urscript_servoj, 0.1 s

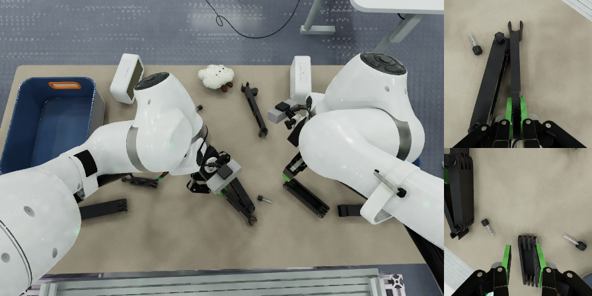R joints 21 8 -2 -122 16 118 -30, 462 -200 70, -22 17 -96, 62 -73 -27, 36. L joints -32 25 -1 -106 -37 118 127, 431 -17 23, -40 -39 -83, -69 72 0, 11. Camera 300 3 717, 33 -4 -94, -2 -100 3
servoj([0.3697, 0.1386, -0.0399, -2.1356, 0.2853, 2.0664, -0.5211]) # right
rq_move(152) # right
servoj([-0.5645, 0.4425, -0.0190, -1.8439, -0.6421, 2.0559, 2.2115]) # left
rq_move(222) # left

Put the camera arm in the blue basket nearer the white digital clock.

servoj([0.3537, 0.1232, -0.0350, -2.1810, 0.1826, 2.1573, -0.8565]) # right
servoj([-0.5612, 0.4347, -0.0214, -1.8565, -0.6498, 2.0605, 2.2211]) # left
rq_move(187) # left
